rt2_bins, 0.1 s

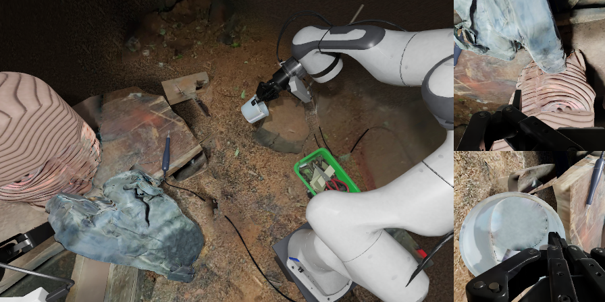R 542 -390 453, 14 73 -66, 12 65 75, 3. L 350 312 713, 48 1 -88, 1 100 2, 87. Camera 116 -2 1186, 37 -23 -90, -52 -85 0

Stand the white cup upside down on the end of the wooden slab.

0 127 133 139 142 126 127 255 128 128 128 128 128 128 1
